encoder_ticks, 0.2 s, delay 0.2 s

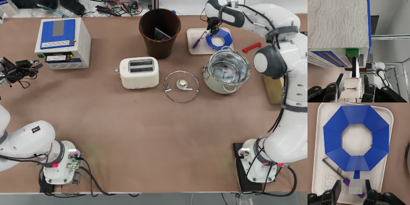R joints 14 47 0 -69 -1 117 95, 732 -340 125, 0 0 -100, -98 -19 0, 46. L joints 32 36 18 -119 -79 76 69, 486 677 164, 52 -85 -4, 2 -3 100, 35. Camera -94 17 1061, 35 0 -94, -1 -100 -1
2202,2587,2047,1266,2042,3380,3126,46,2407,2455,2248,691,1151,2914,2837,35

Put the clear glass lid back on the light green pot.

2203,2569,2046,1271,2041,3354,3123,45,2407,2456,2248,691,1150,2914,2837,35
